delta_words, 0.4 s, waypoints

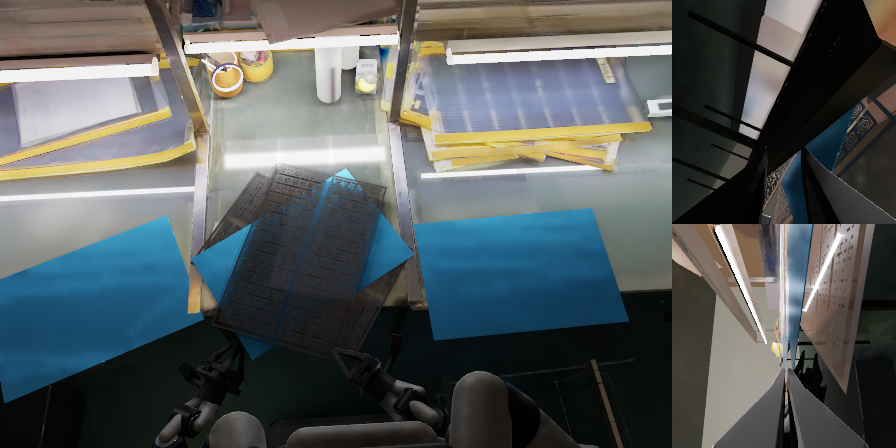R -2 1196 264, -79 4 61, 4 100 -2, 2. L -229 1265 293, 40 10 91, -36 -90 25, 27. Camera 1224, 0 90 43, 100 0 0

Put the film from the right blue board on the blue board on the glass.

R left 1 tipaway 0 close 2 L right 1 tipaway 0 open 1
